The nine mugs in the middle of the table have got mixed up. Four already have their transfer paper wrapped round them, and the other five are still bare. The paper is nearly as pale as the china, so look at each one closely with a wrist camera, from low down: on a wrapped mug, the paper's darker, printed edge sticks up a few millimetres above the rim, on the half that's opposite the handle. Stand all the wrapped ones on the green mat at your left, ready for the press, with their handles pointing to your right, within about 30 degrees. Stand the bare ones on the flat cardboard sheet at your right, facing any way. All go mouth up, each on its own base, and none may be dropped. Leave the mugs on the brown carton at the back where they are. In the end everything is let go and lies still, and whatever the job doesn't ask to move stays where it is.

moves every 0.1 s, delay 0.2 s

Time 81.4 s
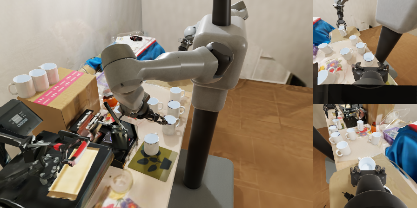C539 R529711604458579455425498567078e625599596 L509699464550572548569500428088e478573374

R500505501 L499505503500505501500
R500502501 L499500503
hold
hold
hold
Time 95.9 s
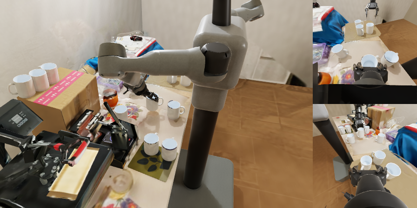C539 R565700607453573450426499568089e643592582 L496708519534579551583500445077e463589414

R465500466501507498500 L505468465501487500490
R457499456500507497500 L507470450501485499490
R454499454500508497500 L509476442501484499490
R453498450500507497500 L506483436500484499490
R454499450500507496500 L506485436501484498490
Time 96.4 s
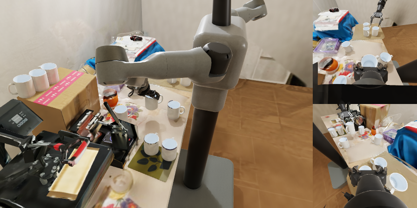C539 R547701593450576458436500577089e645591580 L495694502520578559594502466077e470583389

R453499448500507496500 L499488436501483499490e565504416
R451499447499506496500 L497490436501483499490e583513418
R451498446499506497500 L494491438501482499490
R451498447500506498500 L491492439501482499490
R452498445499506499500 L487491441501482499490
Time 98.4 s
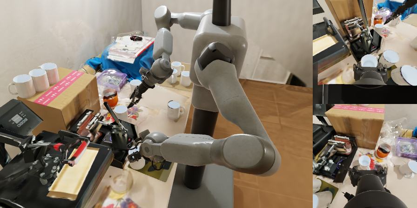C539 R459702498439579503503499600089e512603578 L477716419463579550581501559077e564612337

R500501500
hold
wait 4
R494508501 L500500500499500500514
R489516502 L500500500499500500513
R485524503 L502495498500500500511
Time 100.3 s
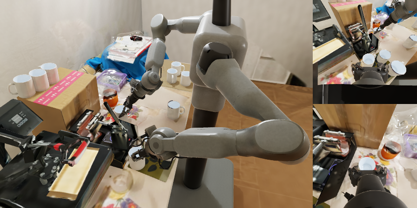C539 R446718497439579504504499600083e508611570 L484701410463579549581501559088e580602339

R500500500500500500460 L501501498e496495498
R500490500500500500460 L501501498e496494498
R500480500500500500460 L501501498
R498472500
R495470500
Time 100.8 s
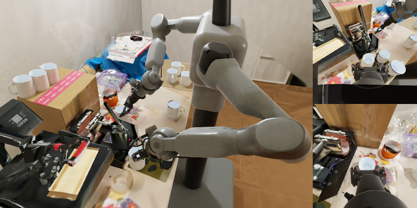C539 R447717496440580504504498600075e508611571 L484701410463579549581501559088e580601339

R496481500
R496491500
R497496500
R498496500
R498497500
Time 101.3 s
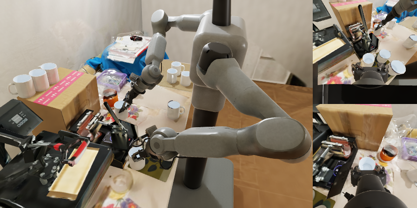C539 R447709496440580503504499600075e508606572 L484701409463579549581501559088e580600339

hold
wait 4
R505493506
R510487513
R520481528500502500490
R528478539500503500490
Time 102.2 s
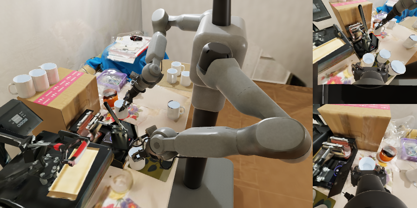C539 R448706497439580503504499600075e510605575 L484701409463579549581501559088e580600339

R535480550500503500490
R538483557500504500490
R540488561500504499490 Le495496498
R540490561500504499490 Le495495498
R538492564500505499490 L503500506500504499500
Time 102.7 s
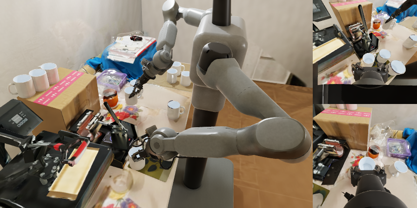C539 R462696519439579505507499600075e528596593 L484701409463579549581501559088e579600338

R538493564500505500490 L504500512500507500500
R537494566500505500490 L507499521500512500500
R537495566500505499490 L513499530500516499500
R534494569499507500490 L517499540500521500500
R533494568499507500490 L520500546501525500500
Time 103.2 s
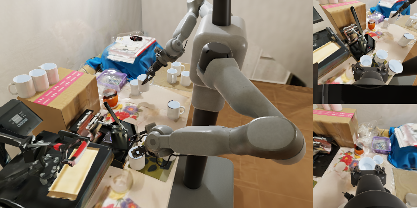C539 R480692549440580507510498600075e570591608 L486701415470579553588501548088e571598336

R532495570499507501490 L521500548501526499500
R529495571499507501490 L520499547500526499500
R529495573499508501490e566506465 L520499548500526500500
R527495572500507501490e548497470 L520500548501526500500
R530498572501506499490 L520500548501526499500
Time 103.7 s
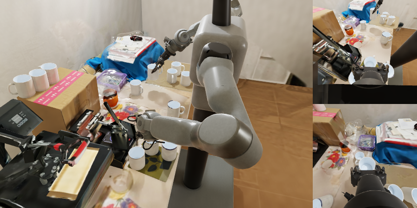C539 R494690581440580509515499599075e619597600 L495701439496579561600501505088e541595335

R529498570500505499490 L519501546500526499500
R525497571500505500490 L518502545499526500500
R523497572501505500490e505482496 L518502546500526500500
R521499569501505500490e497479503 L517501547501526500500
R520503567500504499490 L517502547500526500500
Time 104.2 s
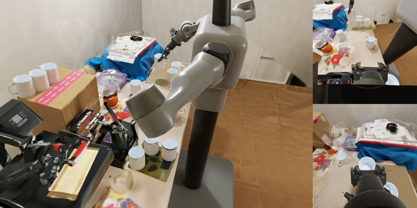C539 R505687615440579513521500598075e634596590 L504701463525579555590501457088e496589353

R515519553500503499490 L516501548500526500500e450500576
R509531544501503499490 L516501548501525499500
R506551520499502498490 L515502548500525500500
R503561509499502499490 L515503548500525500500
R503557499 L513502544501521500500
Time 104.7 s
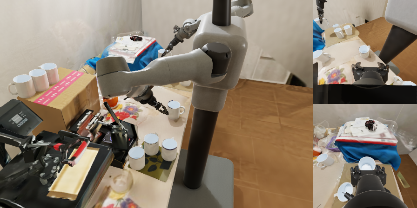C539 R512695644441579518528498596075e629591594 L513701486549579537560500420088e469588389

R503546499 L509504537501517500500
R501528498 L507503527501512499500
R501516498500500499490 L506502521500508499500
R499506499 L504502511500504499500
R500503499 L504500506e500506503
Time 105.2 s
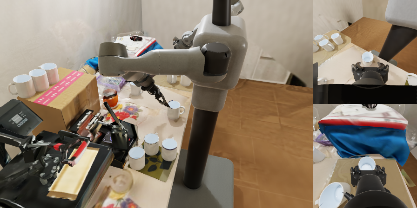C539 R512715645442579519529499596075e618592601 L517702503558579519530501405088e463591419

R500502499 L503500502
R501502499 L503500502
R501502499 L503500502
L503500502
L503500501
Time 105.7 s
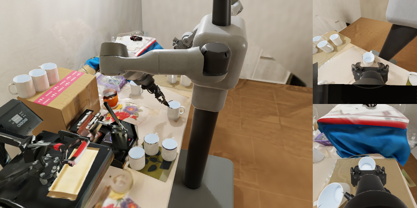C539 R512716645442579519529499596075e617592602 L518702505559579517527501404088e463592422

L502500501
hold
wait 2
R500500500500500499515 L506508502
R500500500500500499515 L512516504
R503496498500500500513 L518523504
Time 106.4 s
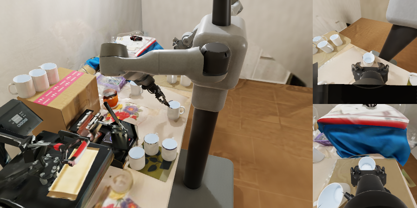C539 R512716645442579519530499596075e617592601 L518703506559579518528501404088e463593422

R507491498500500500505 L520528504
R514483496 L519526503
R519476495 L517523502
R521472494 L510516501
R523471495 L507511500
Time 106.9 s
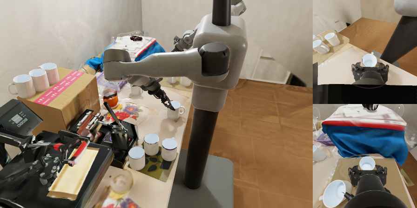C539 R515712643442580518529498596089e622591599 L527714509559579518528501404088e464601428

R518477496 L502506500
R514483498 L502504499
R508492499 L500503499500500501460
R505497500 L500502499500500501460
R503500500 L500501499500500500460
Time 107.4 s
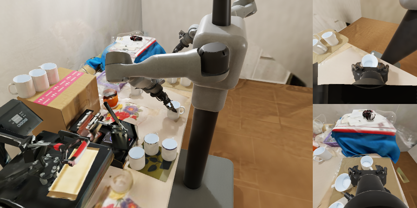C539 R522701641442579519529499596089e634589591 L530717510559579518528501404083e464604430

L500501499500501500460
L500491499499501500460
L500481499
L500474501
L500472502
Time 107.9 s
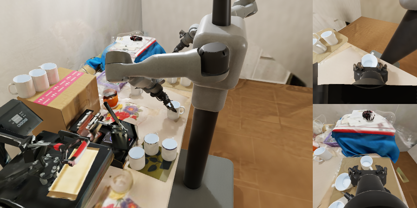C539 R523701641442579519529499596089e635589590 L530716509559579517528500404077e464603430

L500483501
L501493501
L501498500
L500498501
L500498501
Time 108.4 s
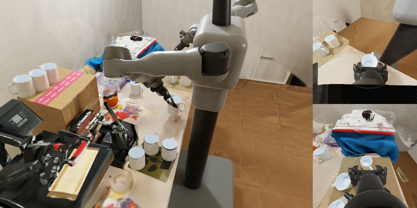C539 R523701641442579519529499596089e635589590 L530708509559579517527500404077e463598428

L500498501
L500498501
L499498501
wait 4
L497492495501496500490
L493483489500492500490
L485474475500485500490
L481467466501480500490
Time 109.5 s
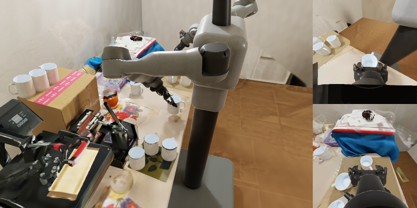C539 R523701641442579519529499596089e635589590 L529706508558579520532500405077e464596422

R498500493 L477469452500478500490
R496500486 L478473444500477500490
R491500474 L477480439499476500490
R488501465499499500500 L479483438500476499490
R483502454 L481487437500476499490
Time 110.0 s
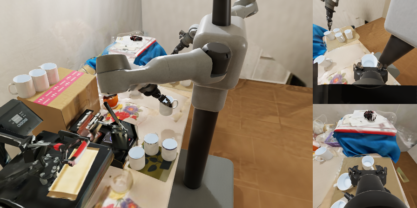C539 R522701638442579519530498595089e635589590 L515691486545579541566501425077e474587383

R480501449500498500500 L483490436500475499490
R476501445499497501500 L486492436500475499490
R472501445499497501500 L487493436500475499490
R469501448 L489495437501474500490
R466500447499497500500 L489496437501474500490
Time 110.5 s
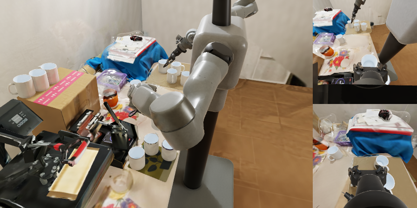C539 R514701615442580519528498596089e633590591 L505686452523579556592501461077e521591340

R464500449499496500500 L491500438501474500490
R462500450499496501500 L492506436500474500490
R460500451499496501500 L497523445499478499490
R459501452500496500500 L499537456499483500490
R457500454500496500500 L503553473500490499490
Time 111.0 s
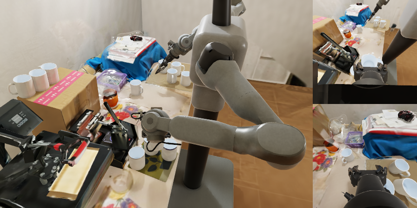C539 R499702592442580517527499596089e617592601 L501687420495579562600501506077e580608340

R456500454500495500500 L504564485500495498490e494514501
R459500461500496500500 L505555494500498498490e488517499
R463501468500496500500 L503543498
R471500478501497500500 L502526499
R480500484 L502514499
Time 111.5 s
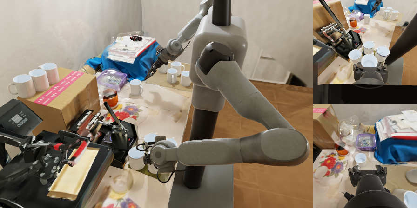C539 R480702573441580515524500597089e586593610 L501712409487579560598502520077e586612343

R490500491 L500506500
R496500496 L501503500
hold
hold
hold
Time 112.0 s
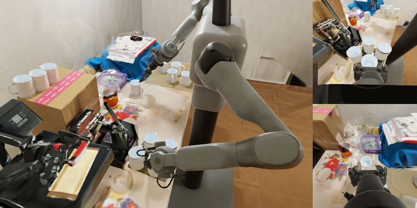C539 R473702567441580514521499598089e573593610 L501717409487579560598501520077e584614343

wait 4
R495508501 L500500500500500500514
R489516502 L500500500500500500513
R484524502 L501496497500500499511
R481528502 L502492493
R482527503 L503479483
R484524502 L505467476
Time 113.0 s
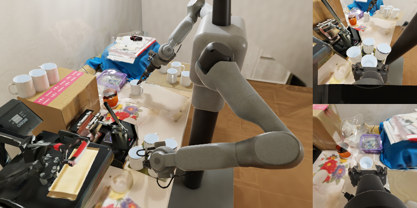C539 R468709569441579515522499597089e567595609 L501716408488579560598501519088e584613343

R489516501 L504463471
R494510500 L504462470
R497505499 L503467472
R498503499 L503472476
R498501499499499500460 L502481484
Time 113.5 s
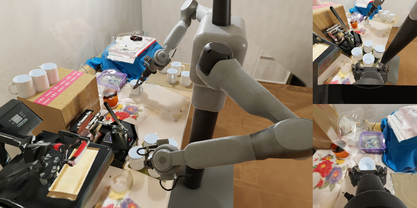C539 R462717570441580515522498598089e558598608 L504699397488579561598500519088e593606345

R499500499499499500460 L501489489
R500500501500500500460 L502495495
R501500500500500500460 L501499497e500491499
R500490500500500500460 L501500498e499490498
R500480501500500500460 L501500498
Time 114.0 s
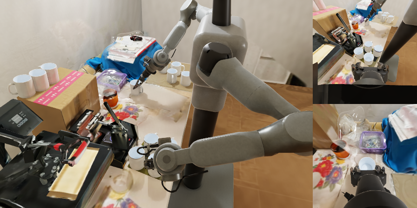C539 R462718569441580514521499598076e558598607 L505692391488579560598501519088e596603347

R497472501
R495470501
R496480501
R496490501
R498497501
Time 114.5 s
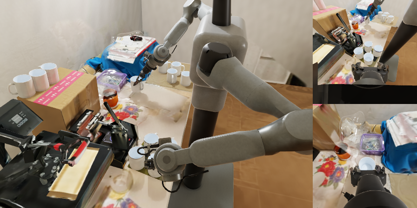C539 R463710569442580513521499598076e562595609 L505692391488579560598500519088e596601346

R499497500
R499497500
R498498500
R498498501
hold
hold
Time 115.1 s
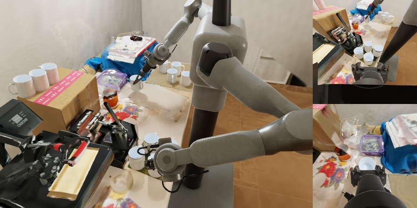C539 R462708569442580513521499598076e563595609 L505692390488579560598500519088e596601346

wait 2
R510500501500501500490
R519500502500502500490
R538501507500504500490
R552501511500505500490
R562503520499507498490
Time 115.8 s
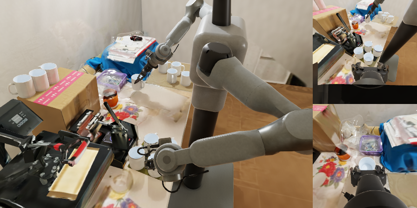C539 R466707571440579515523499597076e568594609 L505692390488579560598500519088e596601346

R563503527499508498490
R556502539499508499490
R551503546499508499490
R540503558500509500490
R531504563500509500490
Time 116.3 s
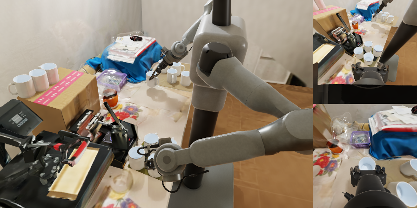C539 R492707583443579520532499595076e597593608 L505692390488579560598500519088e596601346

R519509564500509500490
R510515560500508500490
R505518543501505500490
R502519529501503500490
R501516509
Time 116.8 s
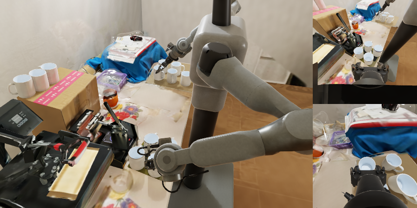C539 R503711613446579527544499590076e613592603 L505692390488579560598500519088e596601346

R501511502
R500506497
R500504498
R501503498
R501502498
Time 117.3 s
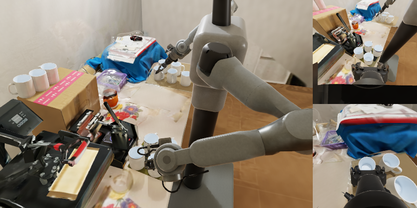C539 R502716618446579529546499589076e609592605 L505692390488579560598500519088e596601346

R501502498
R501502498
R501502498
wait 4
R500500500500501500514
R500500500500501500514
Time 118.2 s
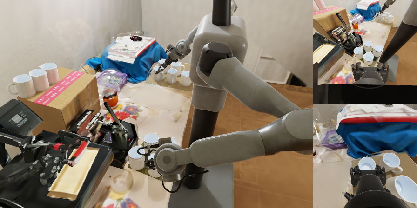C539 R503717618446579528545499589076e609592605 L505692390488579560598500519088e596601346

R503496498500500499512
R506492496
R515477494
R523466490
R526460489
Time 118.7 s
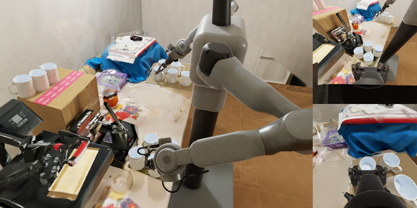C539 R504714616447580528545499589089e613592603 L505692390488579560598500519088e596601346

R527459489
R525464491
R523469493
R516479495
R511487498
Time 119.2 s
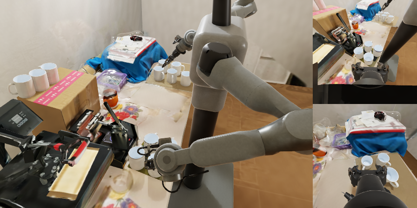C539 R515696609447580528545499589089e635590590 L505692390488579560598500519088e596601346

R506495500
R503498501
hold
hold
hold
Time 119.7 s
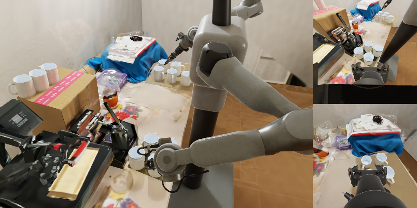C539 R519691608446580528546499589089e641588585 L505692390488579560598500519088e596601346

hold
hold
hold
hold
hold
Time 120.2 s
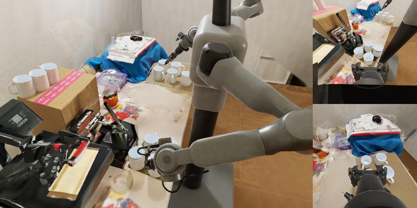C539 R519691608447580529546499589089e641588584 L505692390488579560598500519088e596601346

hold
hold
hold
hold
hold
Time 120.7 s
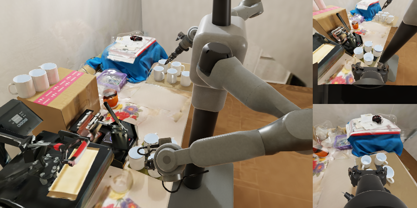C539 R519691608447580529546499589089e641588584 L505692390488579560598500519088e596601346

done
